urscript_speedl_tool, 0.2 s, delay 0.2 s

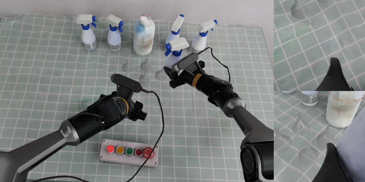R 149 709 452, -53 45 72, 80 0 60, 56. L -3 677 291, 23 85 48, 90 0 -44, 45. Camera 861, 3 90 44, 100 -3 0

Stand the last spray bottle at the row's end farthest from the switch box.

speedl(in_tool([0.031, 0.106, -0.002, -0.36, -0.01, 0.19]), a=5) # right
rq_move(140) # right
speedl(in_tool([0.000, -0.001, -0.007, 0.00, 0.00, 0.00]), a=5) # left
rq_move(139) # left
